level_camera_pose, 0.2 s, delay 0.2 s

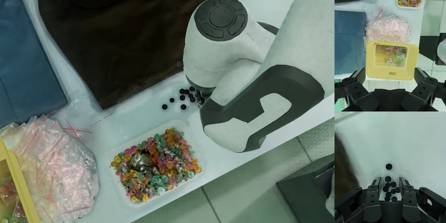R 70 833 254, 0 100 0, 12 0 -99, 32. L -302 541 47, 1 100 -1, 49 -1 -87, 85. Camera 854, 0 97 24, 100 0 0
R518708313500600500512500401032 L425635262501600499549499413085

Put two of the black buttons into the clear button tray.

R518709313500600500512500401029
